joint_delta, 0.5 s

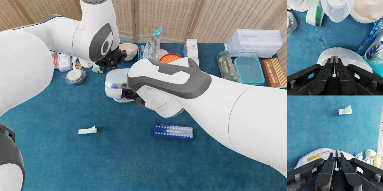R joints -9 27 38 -124 52 152 111, 500 105 124, -4 66 -75, -4 75 66, 2. L joints 8 25 -17 -108 8 129 -81, 616 167 148, -5 -1 -100, 41 -91 -1, 1. Camera 237 9 835, 36 3 -93, 10 -99 1

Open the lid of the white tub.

R501501500501500502500498 L507516492538476441522499
